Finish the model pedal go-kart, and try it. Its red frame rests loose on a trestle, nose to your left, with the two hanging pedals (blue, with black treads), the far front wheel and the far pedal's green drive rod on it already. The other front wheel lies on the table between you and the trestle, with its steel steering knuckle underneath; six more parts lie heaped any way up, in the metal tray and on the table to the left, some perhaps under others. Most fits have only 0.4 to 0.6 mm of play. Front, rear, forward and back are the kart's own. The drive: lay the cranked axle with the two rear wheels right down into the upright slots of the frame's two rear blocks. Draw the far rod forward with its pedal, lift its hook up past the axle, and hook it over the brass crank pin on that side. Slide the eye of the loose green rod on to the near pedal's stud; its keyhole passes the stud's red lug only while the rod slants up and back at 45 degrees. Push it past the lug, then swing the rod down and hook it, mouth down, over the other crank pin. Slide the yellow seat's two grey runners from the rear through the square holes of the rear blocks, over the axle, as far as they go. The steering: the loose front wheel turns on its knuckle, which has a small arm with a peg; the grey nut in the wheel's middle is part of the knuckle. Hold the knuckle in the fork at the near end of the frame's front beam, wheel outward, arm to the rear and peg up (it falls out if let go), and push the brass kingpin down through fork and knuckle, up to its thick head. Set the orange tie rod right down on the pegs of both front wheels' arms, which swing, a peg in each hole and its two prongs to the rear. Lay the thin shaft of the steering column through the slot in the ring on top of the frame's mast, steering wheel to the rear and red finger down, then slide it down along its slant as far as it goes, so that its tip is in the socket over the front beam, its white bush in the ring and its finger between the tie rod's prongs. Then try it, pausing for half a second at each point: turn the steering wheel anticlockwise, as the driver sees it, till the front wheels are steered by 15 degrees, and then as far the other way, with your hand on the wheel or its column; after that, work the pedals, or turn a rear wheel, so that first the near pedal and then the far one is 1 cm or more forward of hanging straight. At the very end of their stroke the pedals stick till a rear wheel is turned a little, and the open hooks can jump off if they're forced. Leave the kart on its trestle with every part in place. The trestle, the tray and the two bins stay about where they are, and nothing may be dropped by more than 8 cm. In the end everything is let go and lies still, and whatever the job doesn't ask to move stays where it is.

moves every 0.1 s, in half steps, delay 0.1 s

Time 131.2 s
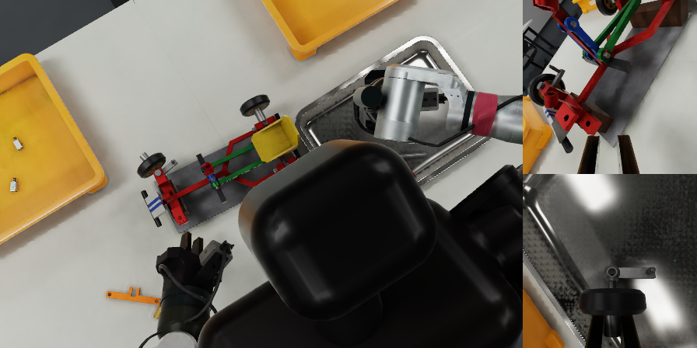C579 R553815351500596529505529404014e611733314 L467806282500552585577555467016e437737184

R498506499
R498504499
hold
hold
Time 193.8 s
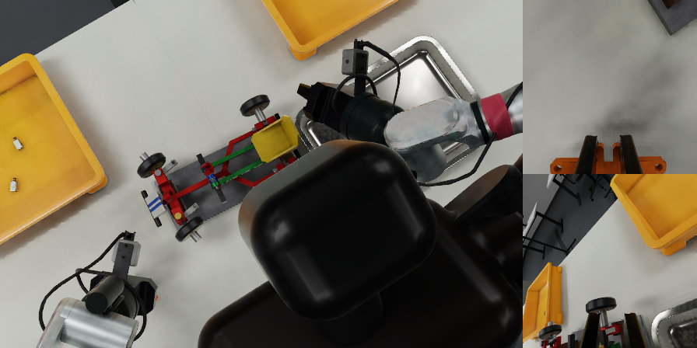C579 R518786348437556553572567515021e612718326 L438818261504596529599500486020e424726190

L501496510502502501490e500504504
L499486535501510503490e496510521
L496470569501522506490e491518544
L499452602505532508490e486520565
L505434620506540509490e484518583
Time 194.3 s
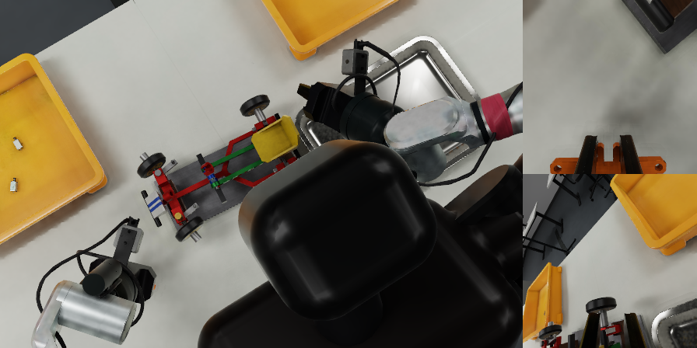C579 R518786348437556553572567515021e612718326 L437813273505596529596504472020e423728197

L516416630506548509490e483512596
L526404626506554509490e485504604
L534396617506556509490e488494607
L538396599505556508490e492486600
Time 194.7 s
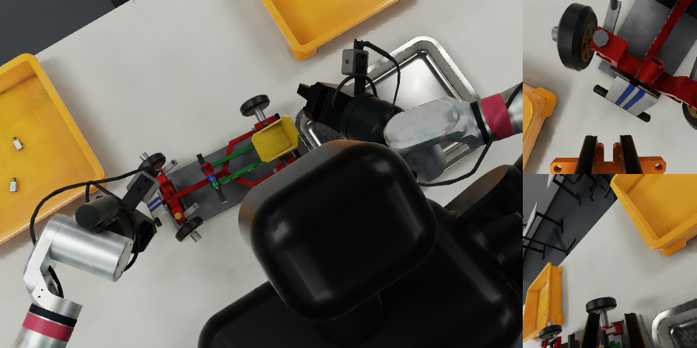C579 R518786348437556553572567515021e612718326 L442795297510595529578510438020e420729215

L538404577505550508490e496482588
L531422556505538508490e500482567
L520450532504524505490e500488540
L508480513502510501490e501494517
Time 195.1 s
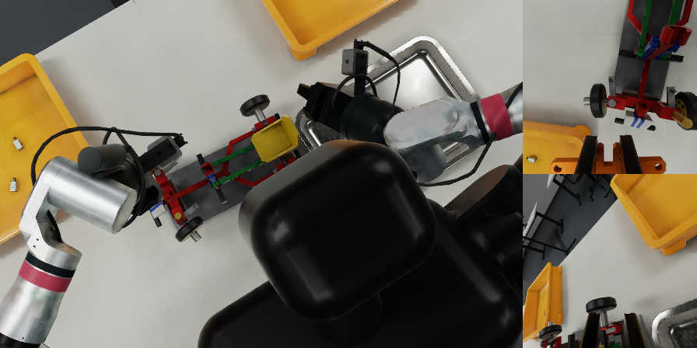C579 R518786348437556553572567515021e612718326 L448780308513595528557516419020e419726229

L503498502
hold
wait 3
L523522501495504497490e508508513
L577562502487514487490e525522538
